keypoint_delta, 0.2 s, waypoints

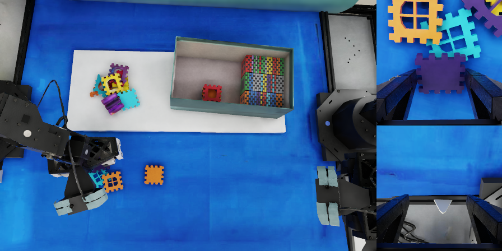R 354 530 -35, 2 100 0, 2 0 100, 58. L -188 640 31, 8 99 -13, -96 5 -28, 46. Camera 655, 6 98 20, 100 -6 0

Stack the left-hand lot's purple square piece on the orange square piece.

R500500500500500504500500495 L500500500507500502493500498
